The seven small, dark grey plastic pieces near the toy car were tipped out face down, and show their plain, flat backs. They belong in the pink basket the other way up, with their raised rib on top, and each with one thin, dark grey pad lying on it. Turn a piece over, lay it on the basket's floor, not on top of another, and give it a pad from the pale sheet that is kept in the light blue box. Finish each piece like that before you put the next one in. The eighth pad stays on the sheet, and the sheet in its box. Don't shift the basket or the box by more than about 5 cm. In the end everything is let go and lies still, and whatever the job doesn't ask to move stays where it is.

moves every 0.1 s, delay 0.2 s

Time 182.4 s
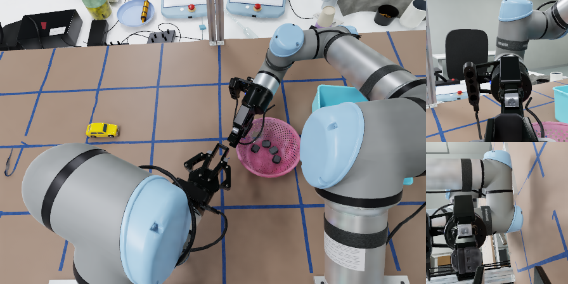C565 R504663323448517416513598512046 L499653317548500588588500452025

R495489497494498506500
R496489497495498505500 L501500501
R497490498495498504500 L501500501
R497490498496498504500 L501500501
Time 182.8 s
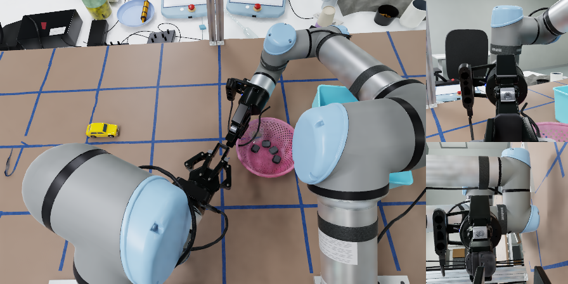C565 R502660323450508414506600506046 L499654318548500588588500452025

R498491498496498504500 L501500501
R498492498497499503500
R499493499498499502500 L501500501
R499494499
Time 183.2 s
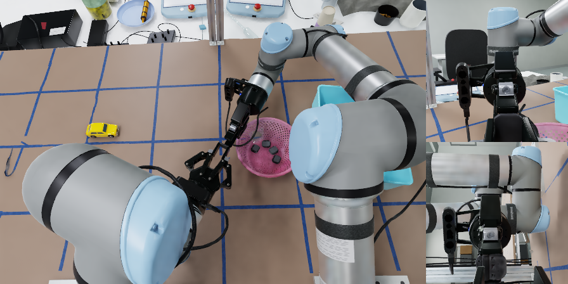C565 R501658322451503413503600503046 L500653318548500588588500452025

R499494499
R499494499
R500494499499500501500
R500494499 L500500501
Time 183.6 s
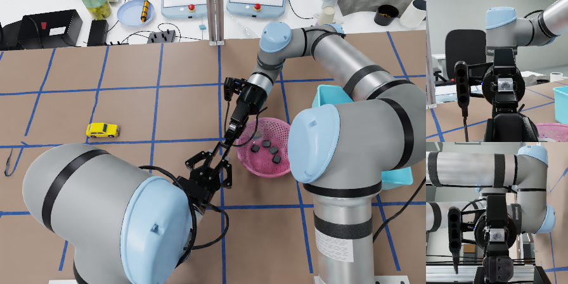C565 R501656322451502413501600501046 L500654318548500588588500452025

R500494499
R500494499
R499494499
R499494499
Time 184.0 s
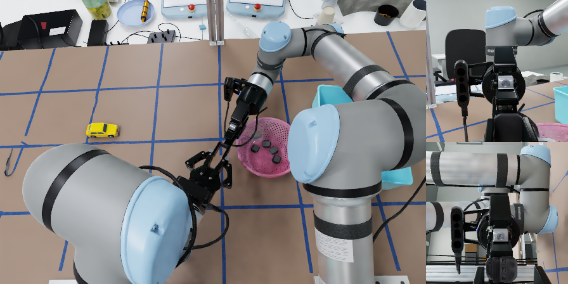C565 R501655322451501413501600501046 L500654319548500588588500452025

R499494499499499500500
R499495499 L501499501
R500496500 L501500502
R500497500 L502499503
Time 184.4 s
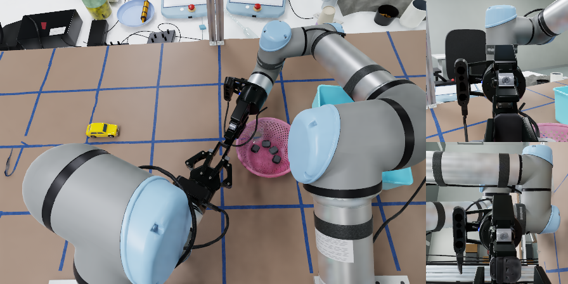C565 R501654321451500413500600500046 L500654319548500588588500452025

L502500503
L501500502
hold
hold
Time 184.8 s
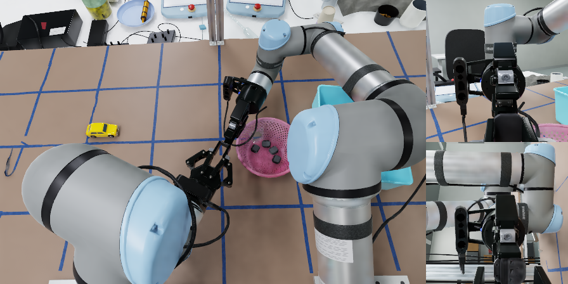C565 R501654321452500412500600500046 L500653319548500588588500452025

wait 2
R498501497 L502500504
R496502493 L504500507
R496502493500501500460 L504500507
R497501494501501500460 L503500505
R498500497501501500460 L502499503
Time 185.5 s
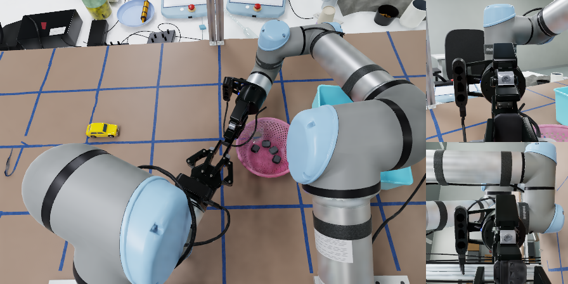C565 R501654321452500412500600499046 L501654320548500588588500452025

R499499498
R499499499500500500463
R500499499500500500471
R499499499500500500471
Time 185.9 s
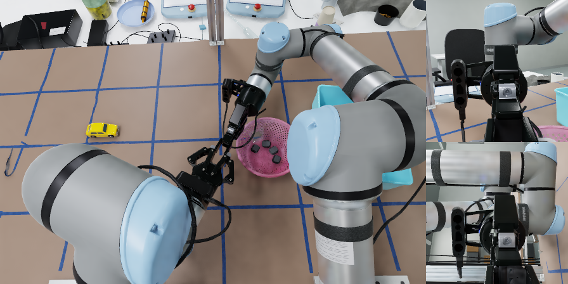C565 R500654320451500413500600500030 L501654321548500588588500452025

R499499499500500500471
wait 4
L500500500500500500517
L500500500500500500517
L500500500500500500517
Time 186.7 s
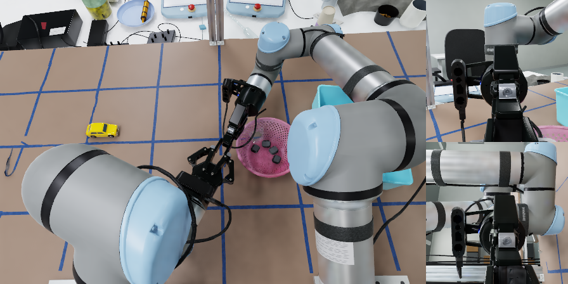C565 R500654320451500413500600500030 L501654321548500588588500452025

L500500500500500500517
L500500500500501500513
hold
hold
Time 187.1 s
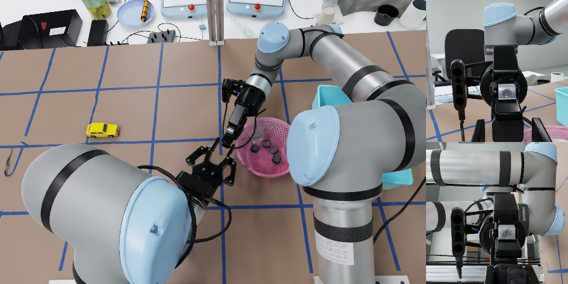C565 R500654320452500413500600500030 L501654321548500588588500452042

hold
hold
hold
hold
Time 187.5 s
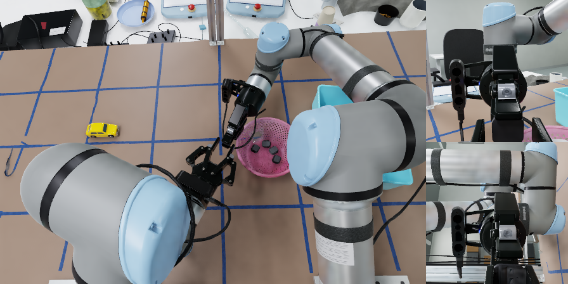C565 R500654319451500413500600500030 L501654321549500587587500451042

hold
R504501505 L497500495
R507502510 L494500490
R511506512501501499490 L490501487
R514510513502501498490 L486502486
R515514511505503494490 L483504488499499500500
R516518509508505490490 L480506489498499501500
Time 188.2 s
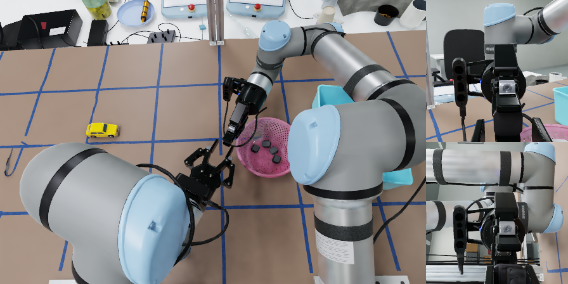C565 R501654321451500413500600500030 L500653319549500587587500451042

R516520507511508485490 L479507492497499501500
R516520506514510481490 L478508493496499502500
R516521505516512478490 L477509495494499502500
R516521504518512477490 L477509496493500503500
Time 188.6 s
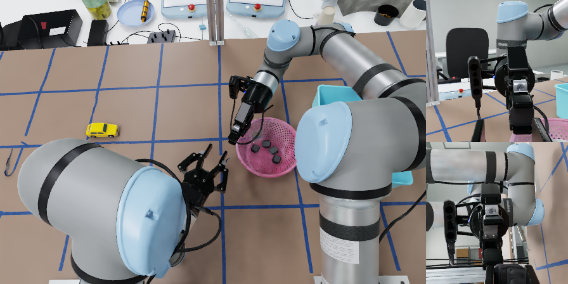C565 R505658323449509415508600506030 L495654317548501588588500452042

R516521503518513476490 L477509497492499503500
R516521503519513476490 L477509497491499504500
R516521503519513475490 L477509498490499504500
R516522503519513475490 L477509498489499505500
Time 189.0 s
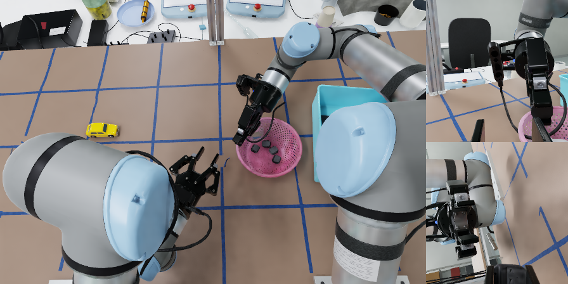C565 R508663324444531423528594518030 L490657316548507588588499452042

R516522504519513475490 L477509498488499505500
R517522504519513475490 L477509498488499505500
R517521504519513475490 L477509498488499505500
R517521504519513476490 L477509498488499505500
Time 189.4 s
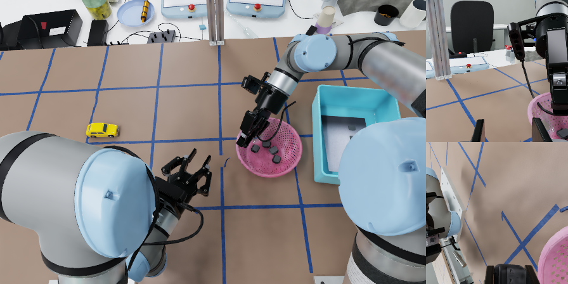C565 R512668324446554435549583528030 L484659315546517587588499453042

R517521504519513476490 L476510498488499505500
R516521503519513476490 L476510498488499505500
R516520503519513475490 L476510498487499505500
R517520503519514475490 L477510498487499505500
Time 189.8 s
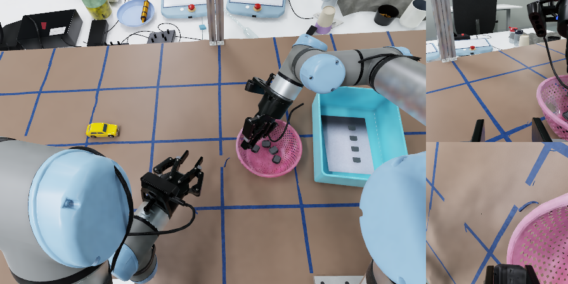C565 R516673325453573451568566533030 L479661315545527585589498454042

R516520503519514475490 L477509498487499505500
R516520504519514475490 L477509498488499505500
R515521504519513476490 L477509497488499505500
R514521503519513476490 L477509497488499505500
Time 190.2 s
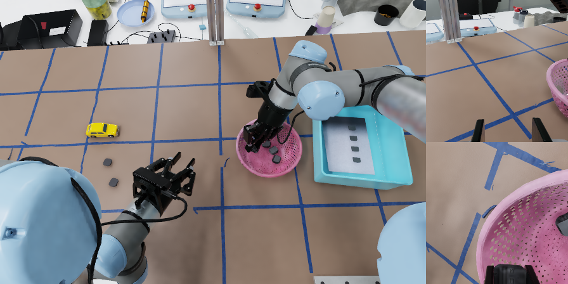C565 R520678326466588468583544534030 L473663315543538582589497455042

R511516503515510482490 L482508498491499504500
R510515502514509483490 L483507498491499504500
R508514502512508485490 L484507498492499504500
R507514502511507486490 L485506498492499503500
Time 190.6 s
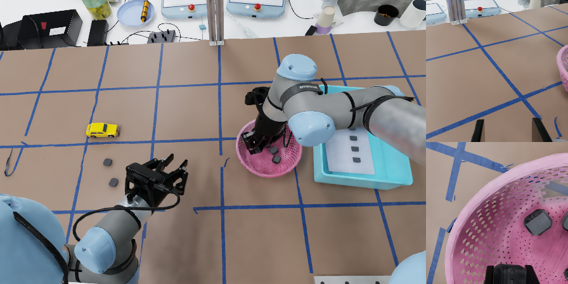C565 R524683327482597484593522529030 L468665314540547578590497456042

R506514502509506488490 L486506498492499503500
R505514501508505490490 L487506499493499503500
R504513501506504492490 L487505499493499503500
R504513500505504493490 L488505499494499503500
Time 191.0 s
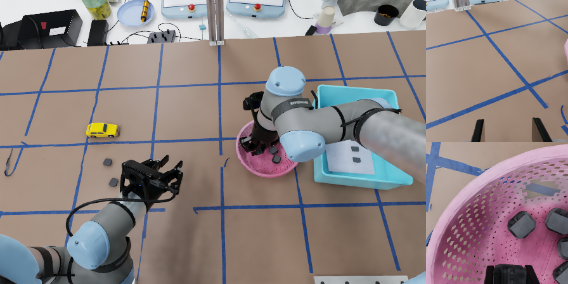C565 R525686327493600494596509525030 L464666314538554575590497457042

R503513500503503495490 L489504499494499502500
R502512500502502497490 L490504499495499502500
R501511500 L491504499495500502500
R501510500 L492504499495500502500
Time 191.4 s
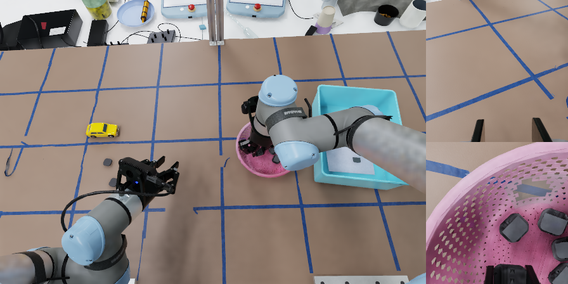C565 R526689327498600499597502522030 L461668314536558573591496458042

R501510500 L493503499496500502500
R501509500 L493503500496500502500
R500508500 L494502500497500501500
R500507500 L494502501
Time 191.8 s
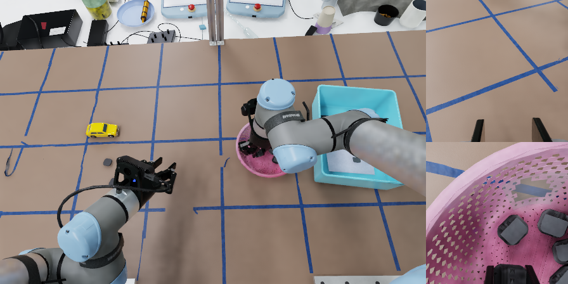C565 R527691327499600500598501522030 L459669313535562570591496458042

R500507500 L495501501498499501500
R500506500 L496501501
R500506500 L496501500498500501500
R500506500 L496501501
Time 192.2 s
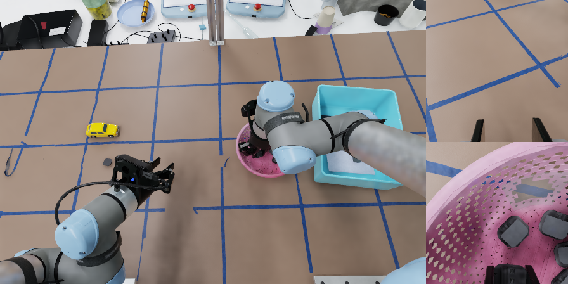C565 R527693327499600500598501522030 L458669313534564569591496458042

R500506500 L496501501498500501500
R501506500 L496501501
R501506500 L496501500498500501500
R501506499 L496501500497499501500
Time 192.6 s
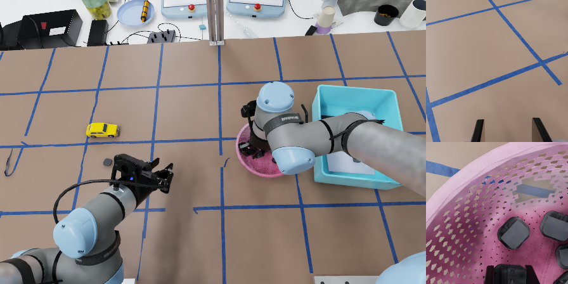C565 R527694327499600500598501522030 L457669313534565568591496459042

R500506500 L496501500
R500506500 L495501501
R500505500 L496501501498500501500
R500504500 L497501501
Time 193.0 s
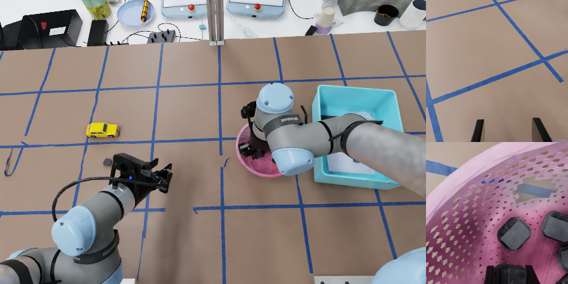C565 R527695327499600500598501522030 L456670313533567567591496459042

R501503500 L498500501
R501503500
R501502500
R500502500
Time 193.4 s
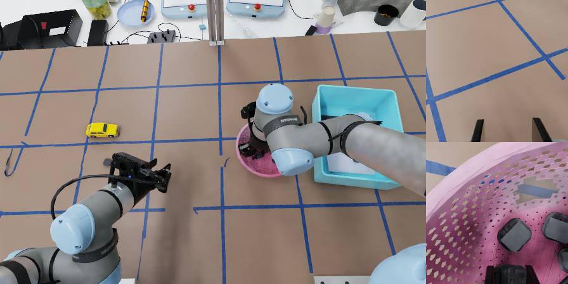C565 R527695327499600500598501522030 L455670313533568566591496459042

hold
hold
hold
hold
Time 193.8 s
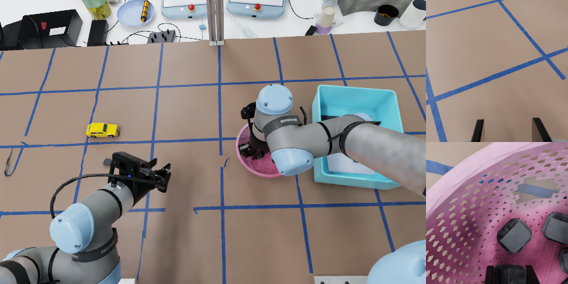C565 R527696327499600499598501522030 L455670313533568566591496459042

hold
R500500500 L494503499497499501500
R500501500 L489505499494499503500
R500502499 L483507498491499504500
R501503499 L479508498490499505500
R501503499 L477508497489499505500
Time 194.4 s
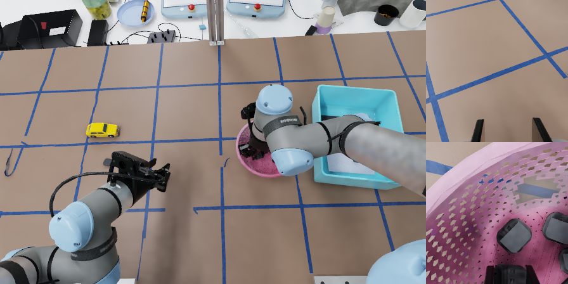C565 R527696327499600499598501522030 L454670313532569565591496459042

R501504499 L477509497488499505500
R501504500 L476509497488499505500
R501504500 L476509497488499505500
R500504500 L476508497488498505500
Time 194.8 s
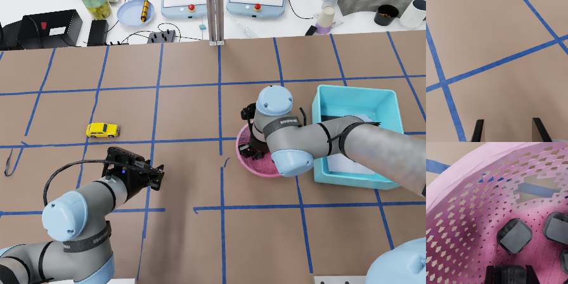C565 R527697327499600500598501522030 L449672313528576558592496461042

R500504500 L476508497488498505500
R500504500 L476508497488498505500
R501504500 L476509497487499506500
R501504500 L476509497487499506500
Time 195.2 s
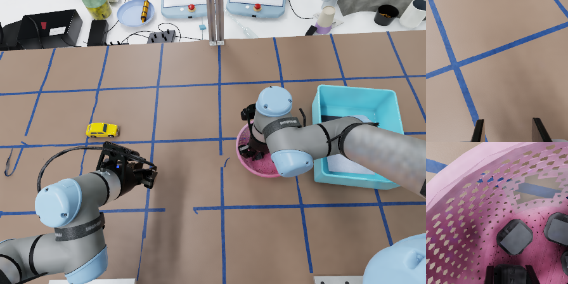C565 R527698327499600500598501522030 L443674312524583551592496462042

R501504499 L476509497487499506500
R501503499500500499514 L476508497488499505500
R501502500500500499505 L476508497488499505500
R500502500500500499505 L476508497488499505500
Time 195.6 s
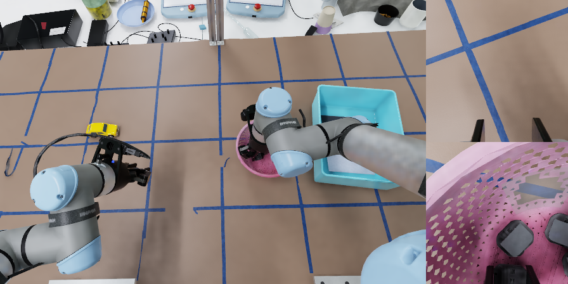C565 R527698327499600500598501522030 L437677311520589542593497463042

R500501500500500500505 L476508497488499505500
R499495500 L476509497488499505500
R500488500 L476510497488499506500
R501482500 L476510497487499506500
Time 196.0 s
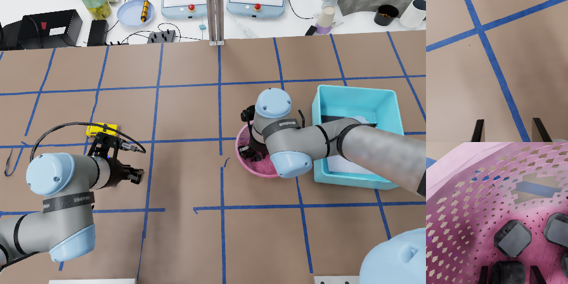C565 R527699327500600499598500522036 L432678311515593533593497465042

R503478500 L477511497487499506500
R506476500 L477511497487499505500
R508476500 L477512497488499505500
R511477500501501500500 L478513497488499505500
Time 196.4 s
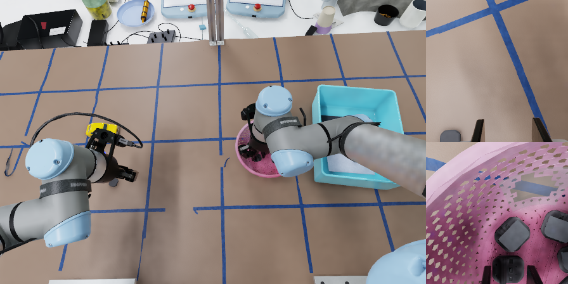C565 R527696327500600499598500522034 L426681310511597523594498466042

R514478500 L479513497488499505500
R516480500501503500500 L480513497489499505500
R518482499500503500500 L481513497490499504500
R519483499500504500500 L483513497492499504500
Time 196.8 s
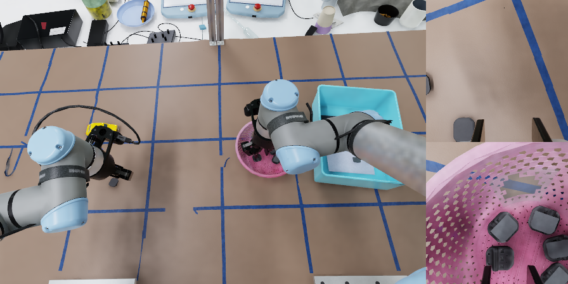C565 R529690327500600500598500521034 L421684310506599513594499467042

R519483499500504500500 L484513497493499503500
R520483499500505500500 L486512497494499503500
R520483499500505500500 L487512497495499502500
R520483499500505500500 L489511498496499502500
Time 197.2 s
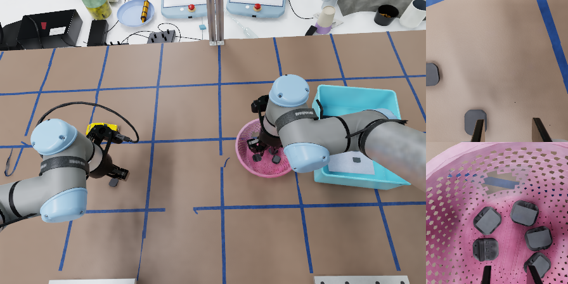C565 R534686327500600500598500518034 L417687309503600506595499468042

R520483499500505500500 L490511498496500502500
R520483498500505500500 L491510498497500501500
R520484498500505500500 L491509498
R520484498500505500500 L492509499498500501500
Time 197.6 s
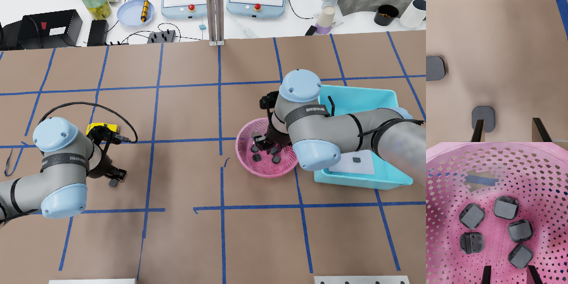C565 R538682327500600500599500514034 L414689309501600503595500468042

R519484498500505500500 L493508499
R519484498500505500500 L494508499
R519483498500505500500 L494507499
R520483499500505500500 L495507498
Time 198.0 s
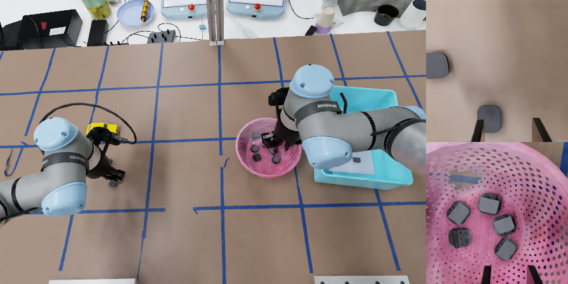C565 R543679326500600500599500510034 L412691308501600501595500468042

R520483499500505500500 L495507498
R520483499500505500500 L495507498
R520483499500505500500 L496506498
R520483499500505500500 L496506498
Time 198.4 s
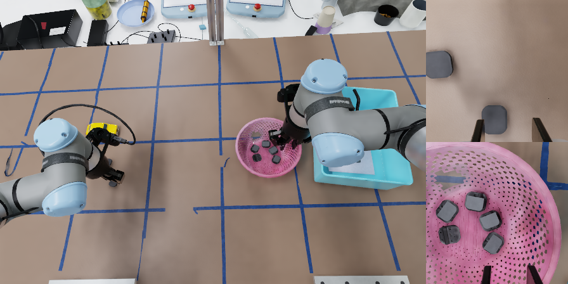C565 R547675326500600500600500506034 L411693309500600501595500468042

R520483499500505500500 L497505498
R519483499500506500500 L497505498
R519483499500506500500 L497505498
R519483499500506500500 L497505498
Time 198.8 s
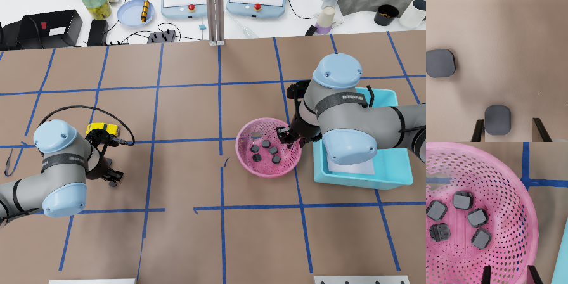C565 R552671326500600500600500502034 L410694308500600501595500468042

R519483499500505500500 L497505498
R515486500500504500500 L498504498
R515487500500503500500 L498503499
R514488500500503500500 L498503499
